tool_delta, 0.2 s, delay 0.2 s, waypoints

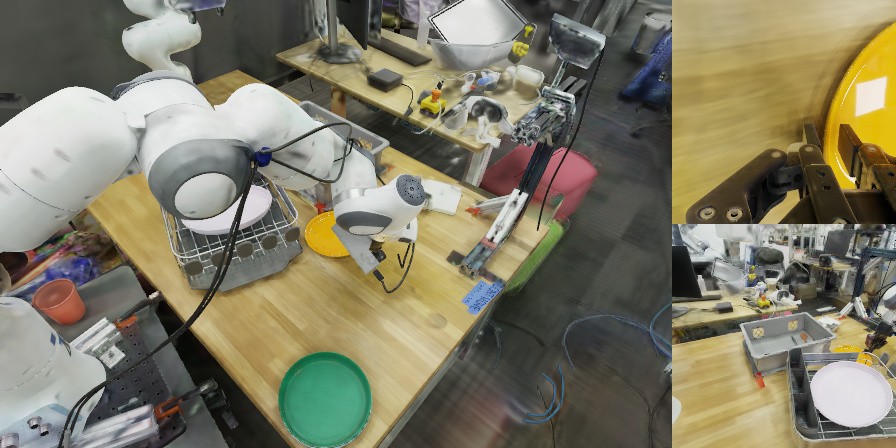R 57 804 696, -26 91 33, -58 -42 70, 22. Camera 822, 0 71 70, 100 0 0

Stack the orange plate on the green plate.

R495501506500499502499
